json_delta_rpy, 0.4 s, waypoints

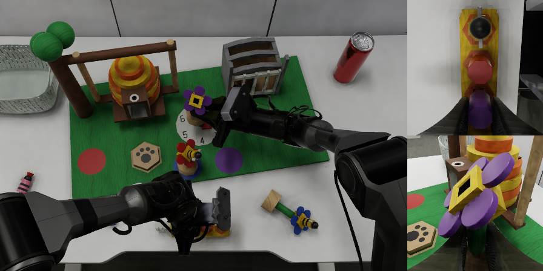R 407 12 124, 32 92 -22, 95 -33 1, 15. L 171 24 52, 0 -7 -100, -100 -1 0, 17. Camera -1 -8 889, 41 1 -91, 2 -100 0

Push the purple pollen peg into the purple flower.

{"right": {"position": {"x": -1.1, "y": 1.9, "z": 0.3}, "rotation": {"roll": -0.1, "pitch": -0.2, "yaw": 0.1}, "grip": 0.00}, "left": {"position": {"x": 81.9, "y": 12.8, "z": 117.0}, "rotation": {"roll": -1.3, "pitch": -23.3, "yaw": -9.3}, "grip": 0.00}}
